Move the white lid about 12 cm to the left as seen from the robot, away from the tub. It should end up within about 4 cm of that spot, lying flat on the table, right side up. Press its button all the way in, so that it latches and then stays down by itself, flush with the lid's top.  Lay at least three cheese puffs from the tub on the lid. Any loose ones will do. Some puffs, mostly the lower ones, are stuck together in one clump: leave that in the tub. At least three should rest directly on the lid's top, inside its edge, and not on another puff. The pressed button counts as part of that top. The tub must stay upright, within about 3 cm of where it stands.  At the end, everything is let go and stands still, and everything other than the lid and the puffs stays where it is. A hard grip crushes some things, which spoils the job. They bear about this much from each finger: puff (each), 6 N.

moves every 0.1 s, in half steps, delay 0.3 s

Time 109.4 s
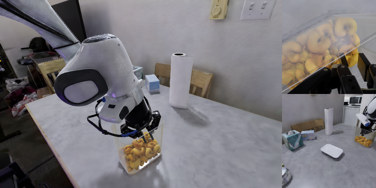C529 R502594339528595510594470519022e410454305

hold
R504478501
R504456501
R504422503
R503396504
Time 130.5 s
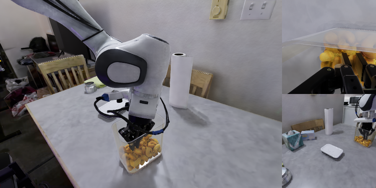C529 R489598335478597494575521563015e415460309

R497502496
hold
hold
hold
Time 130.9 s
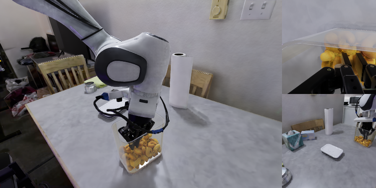C529 R489598335478597494575521563015e415459309

hold
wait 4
R502502500498500500512
R502502502498500500512
R502502502500500500509
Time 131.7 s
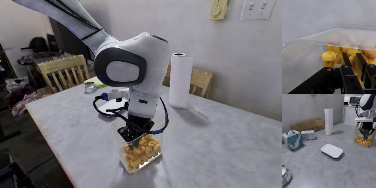C529 R488598334478597494575521563015e415459309

hold
hold
hold
hold
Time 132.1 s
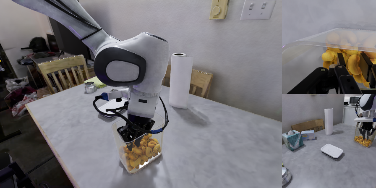C529 R488598334478597494575521563027e415459309

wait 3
R502504500500500500494
R504504501500500500494
R504506501
R504508501
R506510501
R506512503
R506512503
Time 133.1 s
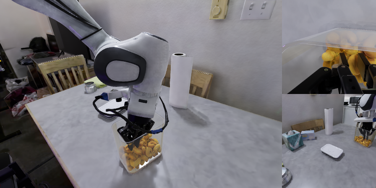C529 R488598334478597494575521563021e415459309

R508512503
R507510505
R509510505
R509510505
R509510505
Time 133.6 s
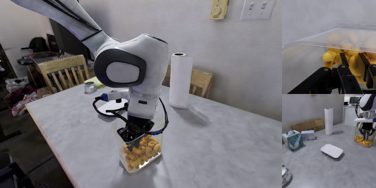C529 R488598334478597493575522563021e415460309

R509510505
R509510505
R507510505
R505508505
R503504504
R501500506
R499496506
R497496506
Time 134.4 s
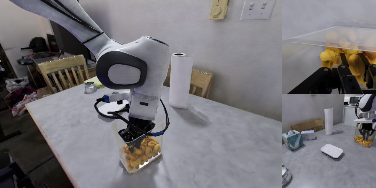C529 R489600334478597493575522562021e416461310

R497496504
R496496501
R496496501
R496496501
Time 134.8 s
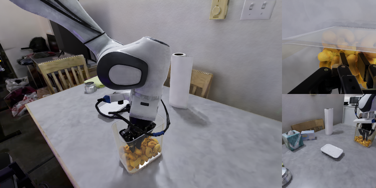C529 R490600334478597493575521562021e416461310

R496496501
R496496501
R496496501
R498496502
R498496502
R498498500
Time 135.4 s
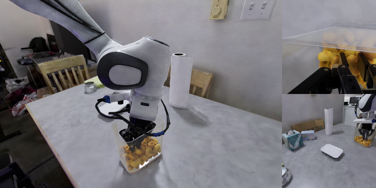C529 R489600335478597494575521563021e416461310

hold
R496498497
R496500497
R496500497
R496500497
R497500496
R496500497
R498500500
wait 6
R500500500500500500494
R500500500500500500494
R500500500500500500495
hold
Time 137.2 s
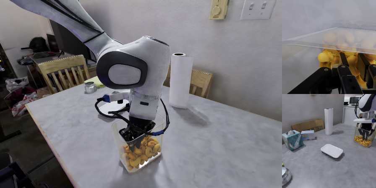C529 R489600335478597494575521563020e416461310

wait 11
R498498500
R498496500
R498496500
R498494500
R498494498
R498492498
R498490498
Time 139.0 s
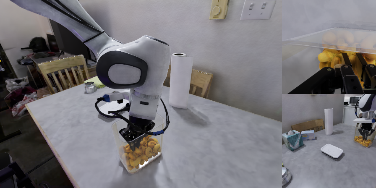C529 R489599335478597494575521563015e416461310

R498492498
R497494496
R497496496
R497498496
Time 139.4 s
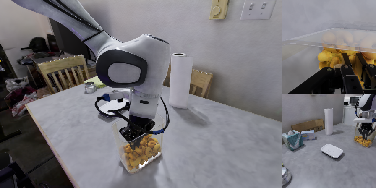C529 R490598336478598495575520563015e415460309

R497498496
R499498496
R501498496
R501498496
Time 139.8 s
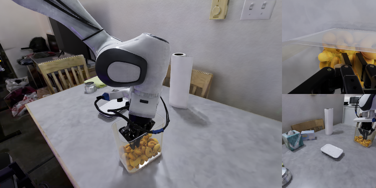C529 R489598335478597495575520563015e415460309

R501498496
R501500496
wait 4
R500500500498500500512
R500500500498500500512
R502500500498500500509
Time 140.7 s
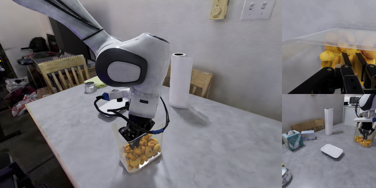C529 R489598335478597494575521563015e415460309

hold
hold
hold
hold
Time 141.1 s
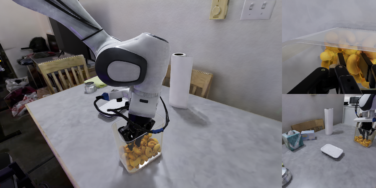C529 R489598335478597494574521563027e415460309

hold
hold
hold
R502500502500500500494
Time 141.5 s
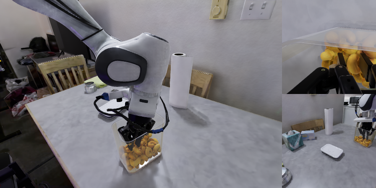C529 R489598335478597494575521563027e415460309

R502500502500500500494
R502504502
R502506500
R502508500
R502510500
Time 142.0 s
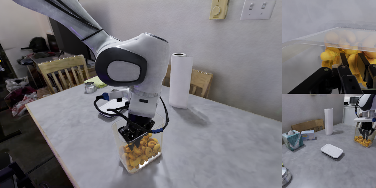C529 R489598335478597494575521563021e415460309

R502512500
R504514501
R504514503
R504516503
R504516503
R504514503
R506514503
R506514503
R506512503
R505510505
R505506505
R505504505
R503500506
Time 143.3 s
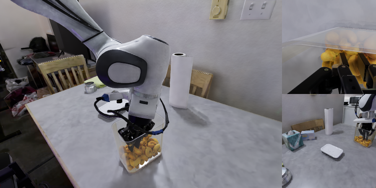C529 R489599334477597493575522563021e415461310

R501500504
R501500504
hold
hold
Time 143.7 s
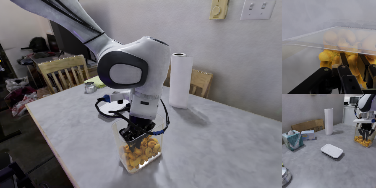C529 R489600335478597492574522563021e416461310

hold
hold
hold
hold
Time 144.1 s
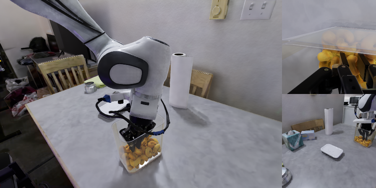C529 R490600335478597493575522563021e416461310

hold
R498498502
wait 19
R498500500500500500494
R498500498500500500494
hold
hold
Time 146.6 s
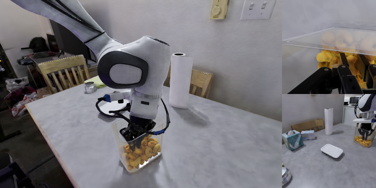C529 R490600335478597494575521563019e416461310

hold
hold
hold
hold
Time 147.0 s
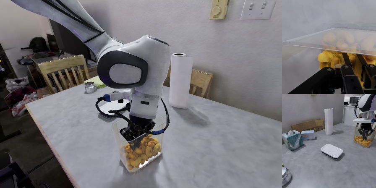C529 R489600335478597494575521563014e416461310

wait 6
R500498498
hold
R498496498
R498496498
R499494496
R499494496
R499494496
R499492494
R499492494
R499490494
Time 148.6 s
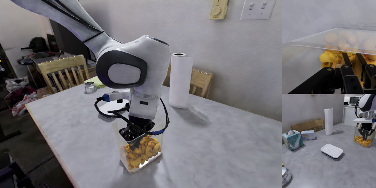C529 R489599335478597494575521563014e415460309

R499492496
R501494496
R501496496
R501498496
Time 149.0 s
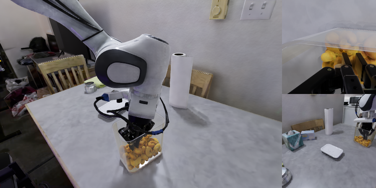C529 R489598335478597495575521563014e415460309

R501498496
hold
hold
hold
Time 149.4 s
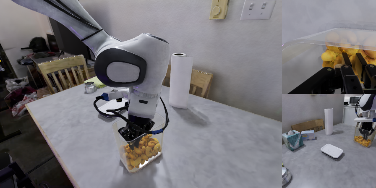C529 R489598335478597495575520563014e415460309

hold
hold
R501494506504502499518
R504490517510504497518
R508488527519508494515
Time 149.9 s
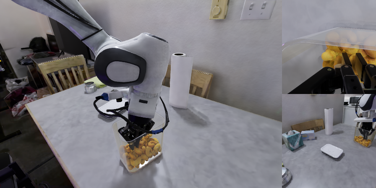C529 R489598335478597494575520563014e415459309

R509488536525510491506
R508494533523510493500
R504500533523508495500
R504504533523508497500
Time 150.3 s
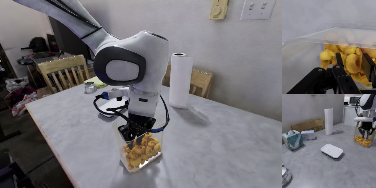C529 R490596336480598498576516563033e414459308

R506508533523508495500
R506508527519508496500
R506510527519508496500
R506510529519508496500
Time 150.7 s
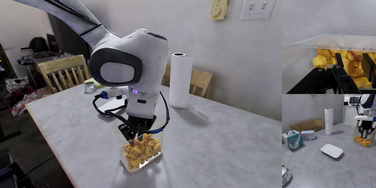C529 R491596340483598507578510562033e414457307

R506510527517508496500
R505508521514506498500
R504506517510506497500
R504504513508504499500
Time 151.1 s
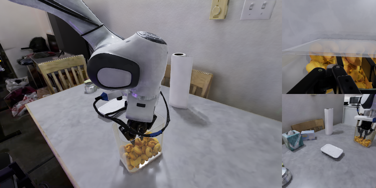C529 R491597342484598513579505561033e415458306

R502504512508504499500
R502504512508504499500
R503502508506504499500
R501502504
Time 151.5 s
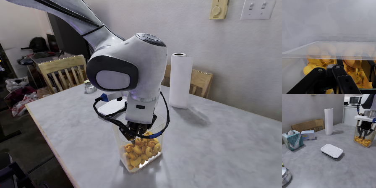C529 R491598343485598514580504560033e415458306

hold
hold
hold
hold
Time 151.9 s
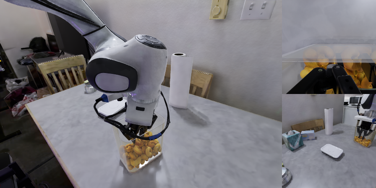C529 R492598344485597517581502559033e416458305

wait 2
R503494492496494497500
R504490484491490495500
R507488475485484492500
R508490467479480489500
R506492469481482489500
R506498471481484491515
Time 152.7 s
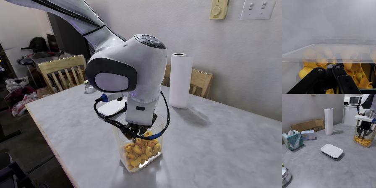C529 R492597343486598516579501561033e415457305

R506500471481486491515
R506502467481484491512
R508502473483488494500
R508504473483490494500
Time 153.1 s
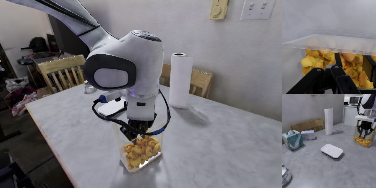C529 R493597341489599509573502568045e414457305

R510504473483488494500
R509504475485492494500
R509504481487494494500
R508504485488498496500
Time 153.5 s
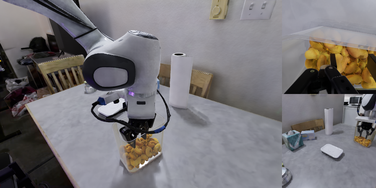C529 R493597338491600504569503572048e413457306

R508502485490498497500
R510502487490500497500
R510502485490500497500
R508502489492502497500
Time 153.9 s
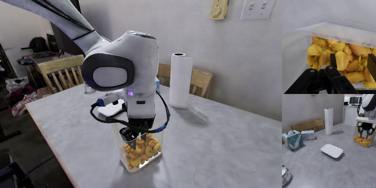C529 R493597338492600502568504574048e413456306

R505504495494502499500
R502506498
R502506500
R502504500
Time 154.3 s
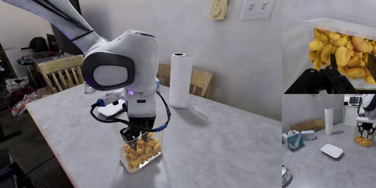C529 R494597336494600499567505574048e412457307

R504502501
R506500503
R506498503
R506498503
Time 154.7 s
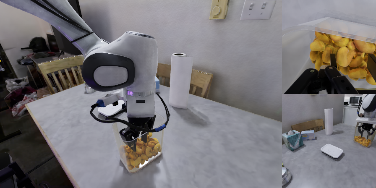C529 R493598335493600498568506573048e412457307

R504498503
hold
hold
hold
hold
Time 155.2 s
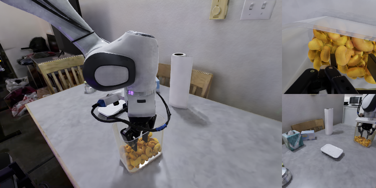C529 R494598336494600498568506573048e412457308

hold
R494502497
R495504495
R495508495
R495510495
R494514497
R496516499
R498516502
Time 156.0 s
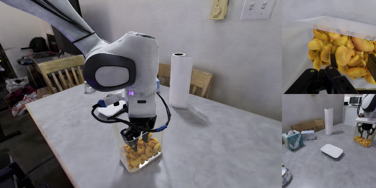C529 R494598335493600497568506573048e413458308

R499516504
R501512506
R503510508
R503508510
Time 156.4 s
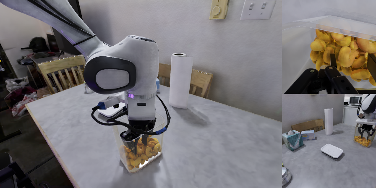C529 R493600334493600496568508573048e413458309

R503506510
R503506510506500497500
R503506510506500497500
R503504510
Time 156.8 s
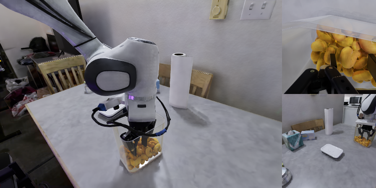C529 R493601334492600496568508573048e414459309

R499504506
R497502504
hold
R496500497
